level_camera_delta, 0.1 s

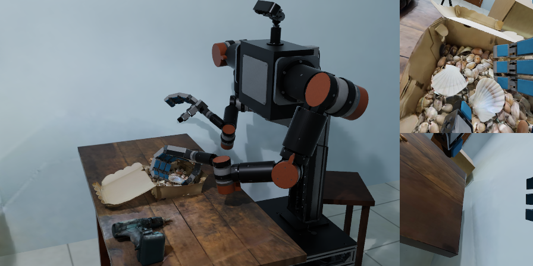R -117 728 2263, -74 62 -25, 34 2 -94, 141, tips -102 -34 150, -164 -200 127, -134 -218 125, -105 -237 123. L -99 827 1683, -32 88 -36, -91 -18 36, 66, tips -101 58 140, -114 138 143, -85 152 141, -56 165 137. Camera 859, 0 34 94, 100 0 0

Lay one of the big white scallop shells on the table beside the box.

R500500500500500500501m500500500 L500504501500500500503t500500500i500500500m500500500r500500500
